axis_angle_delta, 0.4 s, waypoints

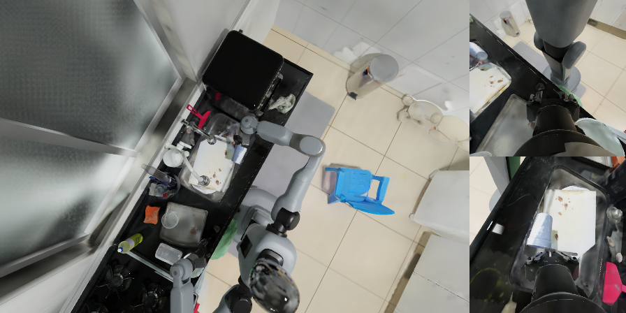R 393 -446 134, 9 32 -94, 92 34 21, 6. L 222 151 202, -25 -36 -90, -67 73 -10, 56. Camera 310 -274 1572, 4 -7 -100, -87 -50 0

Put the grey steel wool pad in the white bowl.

right position: -0.1 3.8 5.0; rotation: 0.78 -0.61 0.11 0.5; gripper: 0.0
left position: 1.1 -2.8 -0.9; rotation: 0.46 -0.09 -0.88 8.3; gripper: 6.3
